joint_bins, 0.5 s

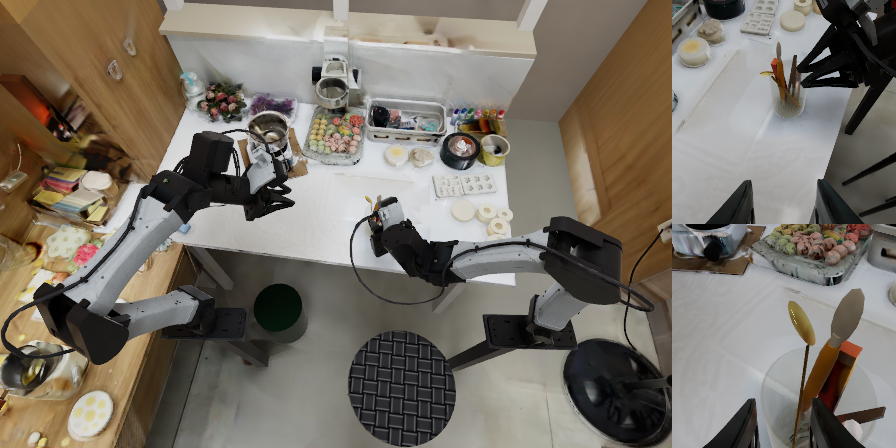R joints 70 99 48 18 37 22, 242 -22 117, 80 42 -43, 47 -88 0, 27. L joints -27 63 62 -44 36 30, 218 181 264, 25 -78 -58, -95 -31 0, 31. Camera -192 50 933, 46 3 -89, 3 -100 -2

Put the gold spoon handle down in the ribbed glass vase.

168 89 136 57 160 162 71 128 128 128 128 128 128 83
